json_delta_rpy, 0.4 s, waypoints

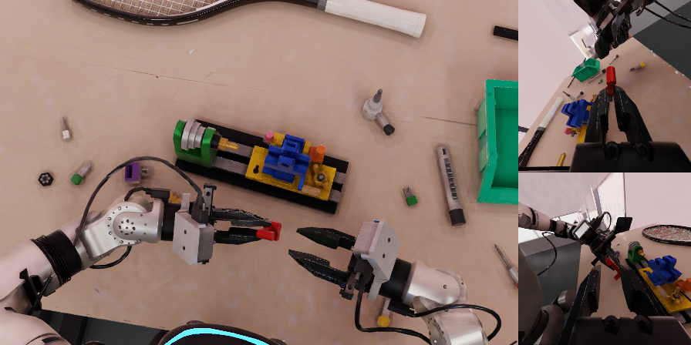R 224 -41 155, 16 98 -10, 96 -18 -20, 26. L 237 12 120, 16 -98 -11, -87 -9 -49, 8. Camera 81 -19 936, 27 6 -96, 22 -98 0

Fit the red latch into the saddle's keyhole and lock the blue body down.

{"right": {"position": {"x": 0.2, "y": -0.2, "z": 0.1}}, "left": {"position": {"x": 0.1, "y": -1.1, "z": 6.4}, "rotation": {"roll": -1.0, "pitch": -0.8, "yaw": 0.0}, "grip": 0.00}}
